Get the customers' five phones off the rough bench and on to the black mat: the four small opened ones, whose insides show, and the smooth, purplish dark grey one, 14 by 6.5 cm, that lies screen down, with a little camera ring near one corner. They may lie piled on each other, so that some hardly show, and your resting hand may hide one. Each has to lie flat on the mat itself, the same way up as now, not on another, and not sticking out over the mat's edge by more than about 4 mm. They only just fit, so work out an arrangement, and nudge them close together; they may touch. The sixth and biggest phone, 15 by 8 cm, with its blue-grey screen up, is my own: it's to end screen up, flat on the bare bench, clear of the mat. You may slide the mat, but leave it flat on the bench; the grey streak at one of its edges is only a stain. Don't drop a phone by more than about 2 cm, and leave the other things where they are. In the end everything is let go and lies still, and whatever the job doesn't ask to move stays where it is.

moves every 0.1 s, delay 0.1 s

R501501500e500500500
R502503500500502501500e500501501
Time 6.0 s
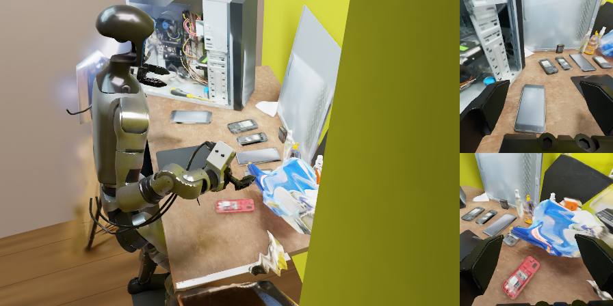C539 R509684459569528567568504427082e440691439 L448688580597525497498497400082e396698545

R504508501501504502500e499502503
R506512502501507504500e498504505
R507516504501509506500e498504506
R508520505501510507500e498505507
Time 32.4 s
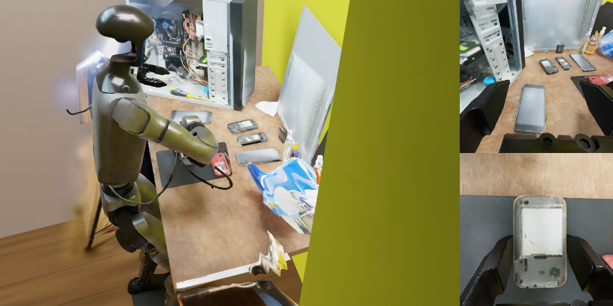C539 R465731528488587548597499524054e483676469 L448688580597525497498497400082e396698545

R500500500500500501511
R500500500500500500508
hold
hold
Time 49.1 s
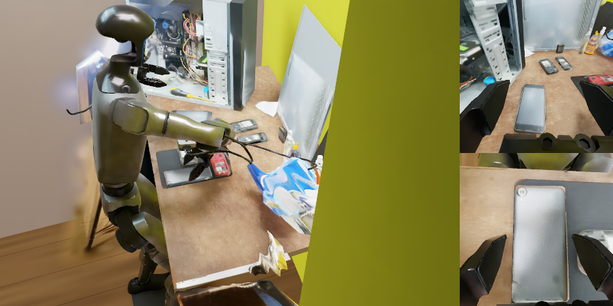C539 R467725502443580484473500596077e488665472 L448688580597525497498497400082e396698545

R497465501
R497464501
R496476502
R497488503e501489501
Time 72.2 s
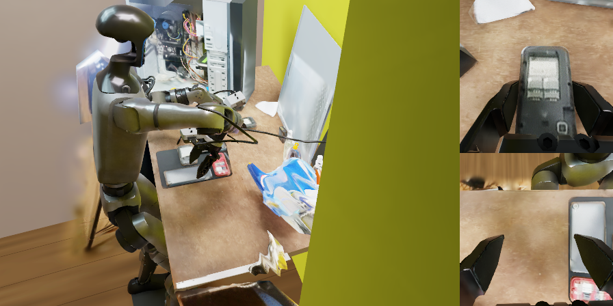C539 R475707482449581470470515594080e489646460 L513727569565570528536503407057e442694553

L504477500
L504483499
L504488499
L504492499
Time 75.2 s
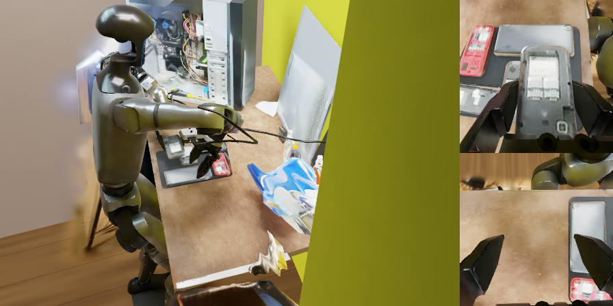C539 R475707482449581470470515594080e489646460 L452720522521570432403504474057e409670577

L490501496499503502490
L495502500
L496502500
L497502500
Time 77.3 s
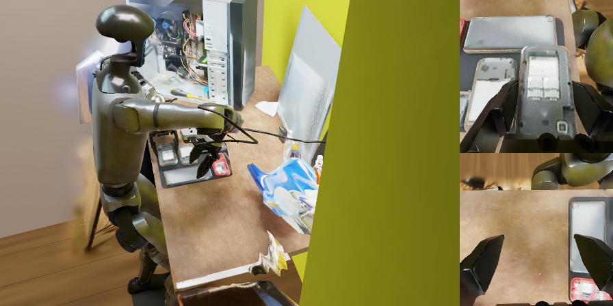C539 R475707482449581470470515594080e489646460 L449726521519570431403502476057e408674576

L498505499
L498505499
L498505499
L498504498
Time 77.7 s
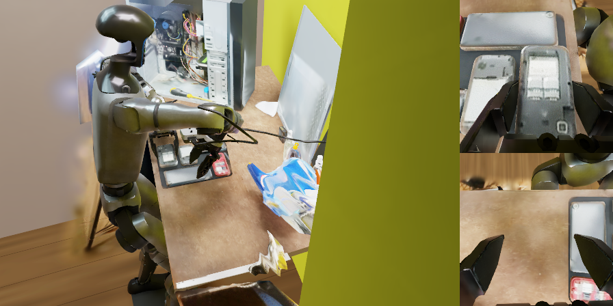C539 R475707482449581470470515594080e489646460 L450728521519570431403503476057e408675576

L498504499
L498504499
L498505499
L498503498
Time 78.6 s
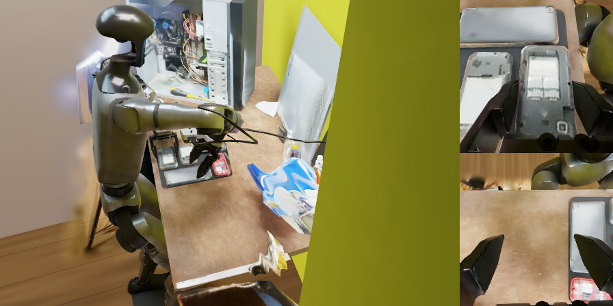C539 R475707482449581470470515594080e489646460 L449730521518570431403502476057e408676575

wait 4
L499500500
L498501499499500500490
L498502499
L500503500
L501503501
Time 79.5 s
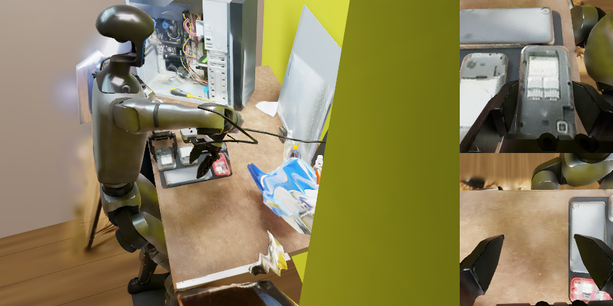C539 R475707482449581470470515594080e489646460 L448730520517570430403501477057e407676575

hold
L501501500500500500514
L501500500500500500509
L501500500500499500505
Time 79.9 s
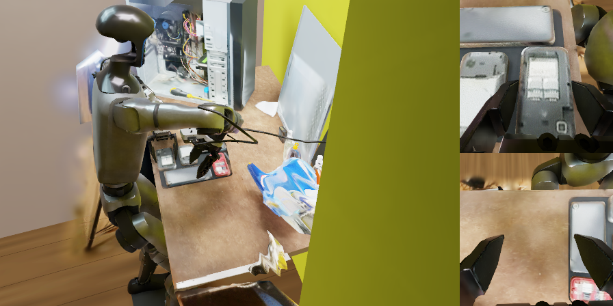C539 R475707482449581470470515594080e489646460 L448730520517569430403502477066e407676575

hold
hold
hold
L500497501
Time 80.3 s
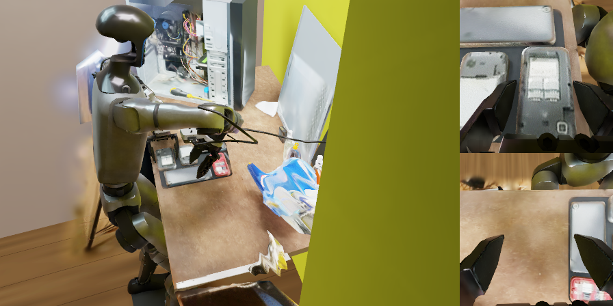C539 R475707482449581470470515594080e489646460 L448730520518569430403502477066e407676575

L500493500
L500488500
L500484499
L500487499
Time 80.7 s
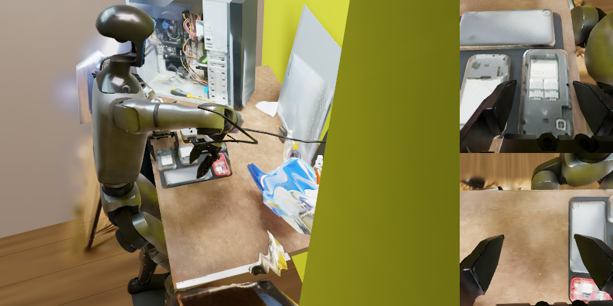C539 R475707482449581470470515594080e489646460 L448727521518570431403502477066e407674576

L500487499499500501517
L500486500499500501517
L501483500500500500509
L501482499
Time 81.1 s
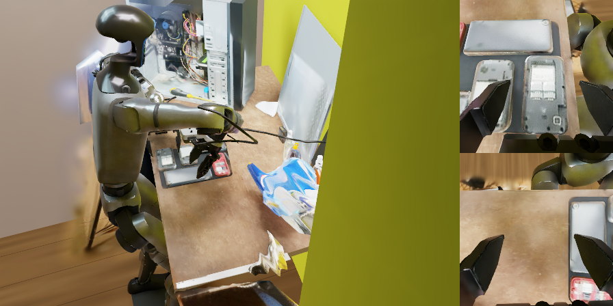C539 R475707482449581470470515594080e489646460 L448723521517570431403502477081e408671577

L501481499
L501481499
L501481499
L502487499
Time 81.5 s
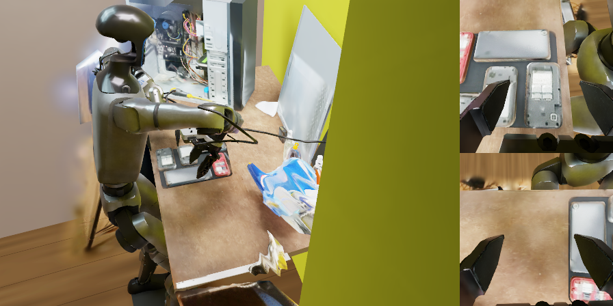C539 R475707482449581470470515594080e489646460 L448716521518570431403502477082e408666578

L502488499
L502486500
L501483500
L501482499
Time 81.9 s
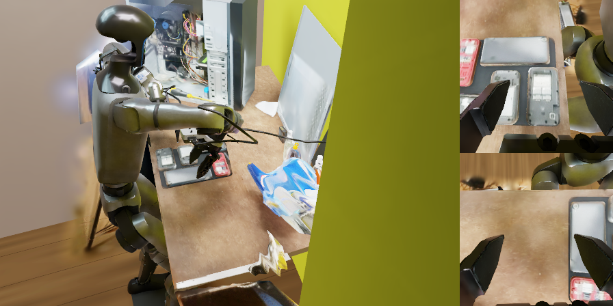C539 R475707482449581470470515594080e489646460 L448712521517570431403502477082e409661579

L501481499
L501481499
L502481498
L501485496
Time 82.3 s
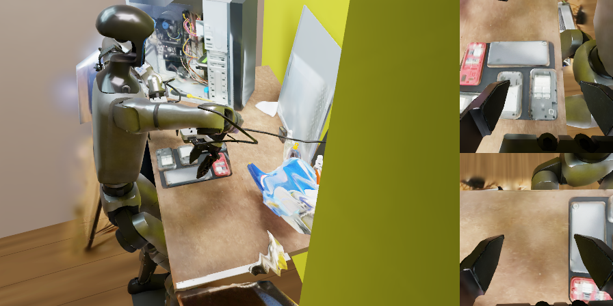C539 R475707482449581470470515594080e489646460 L449706522518571432403502476082e409654579

L500491495
L499495495
L499497495
L498497496
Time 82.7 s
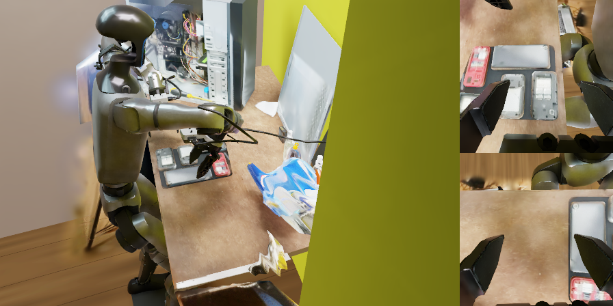C539 R475707482449581470470515594080e489646460 L449705522518570431403502476082e409652578

L498497496
L498498496
L498498496
L498499497
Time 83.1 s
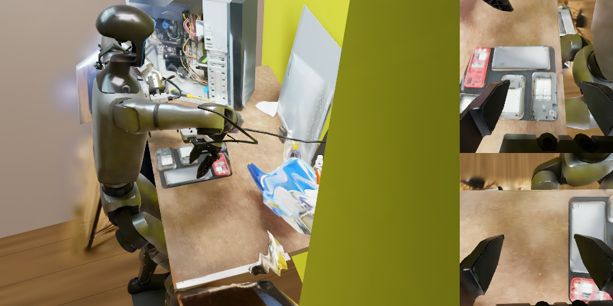C539 R475707482449581470470515594080e489646460 L449704521519570431403502476082e409651578

L498499497
L498499497
L498499497
L498499497
L498499496
L498499496
L498499496
L498499496
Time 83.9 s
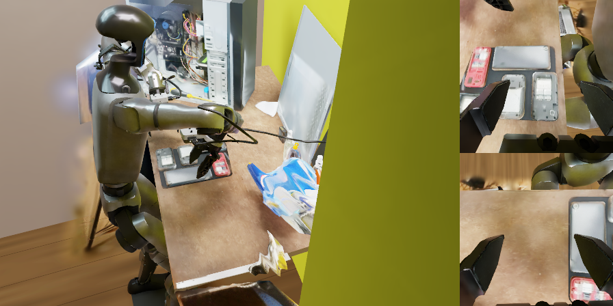C539 R475707482449581470470515594080e489646460 L450704521519569431403502476082e409652578

L498499497
L497499497
L497499497
L498499497
L498498497
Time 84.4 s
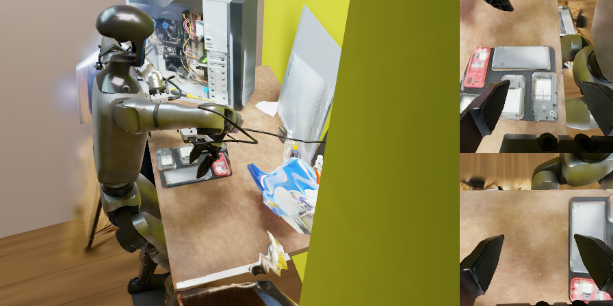C539 R475707482449581470470515594080e489645460 L449704521519570431403502476082e409652578

L498498497
L497499497
L497499496
L497499496
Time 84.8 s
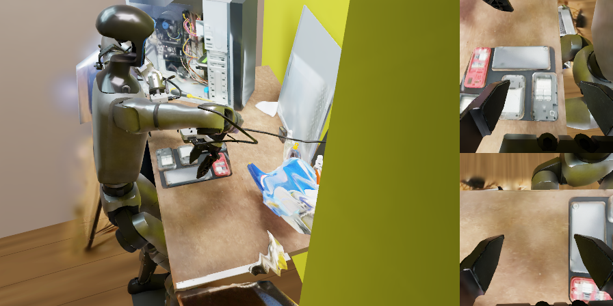C539 R475707482449581470470515594080e489645460 L449704521519570431403502476082e409652578

done
